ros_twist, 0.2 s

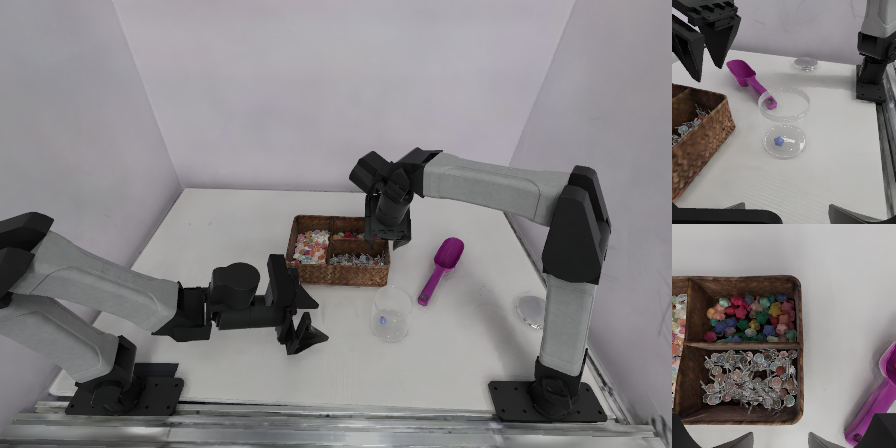R 281 -107 146, 48 0 -88, -4 -100 -2, 47. L 112 38 99, 28 -90 -33, -96 -29 -1, 73. Camera -250 2 678, 75 0 -66, 1 -100 1

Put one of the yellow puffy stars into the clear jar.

right_twist: {linear: {x: 0.086, y: -0.001, z: -0.004}, angular: {x: -0.02, y: -0.12, z: -0.11}}
right_gripper: {position: 0.055}
left_twist: {linear: {x: 0.000, y: 0.000, z: 0.000}, angular: {x: 0.00, y: 0.00, z: 0.00}}
left_gripper: {position: 0.073}
